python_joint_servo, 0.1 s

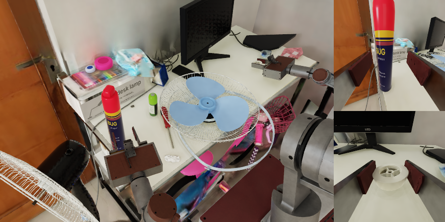R joints 89 -84 -88 -89 43 15 -38, 541 -333 48, 96 11 -24, 11 -99 0, 47. L joints -71 -85 67 -118 -91 39 73, 496 489 172, 94 -35 4, -35 -94 0, 59. Camera 4 729 816, 53 -46 -71, -65 -76 0
right.servo_j([1.547, -1.459, -1.528, -1.548, 0.751, 0.255, -0.663])
right.gripper.move(0.047)
left.servo_j([-1.242, -1.477, 1.163, -2.056, -1.582, 0.687, 1.277])
left.gripper.move(0.059)

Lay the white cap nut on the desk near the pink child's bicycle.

right.servo_j([1.557, -1.432, -1.545, -1.521, 0.774, 0.234, -0.657])
right.gripper.move(0.002)
left.servo_j([-1.254, -1.467, 1.143, -2.063, -1.552, 0.687, 1.241])
left.gripper.move(0.058)
